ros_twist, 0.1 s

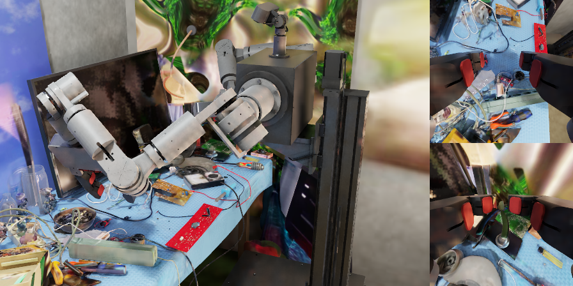R 435 -464 169, 44 -77 -47, -87 -50 1, 8. L 431 339 151, -3 -57 -82, -100 1 2, 106. Camera -420 1593 866, 35 -87 -34, -93 -37 0

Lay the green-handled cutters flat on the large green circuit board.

right_twist: {linear: {x: -0.016, y: -0.050, z: -0.029}, angular: {x: -0.05, y: -0.05, z: -0.18}}
right_gripper: {position: 0.000}
left_twist: {linear: {x: 0.000, y: 0.000, z: 0.000}, angular: {x: 0.00, y: 0.00, z: 0.00}}
left_gripper: {position: 0.106}
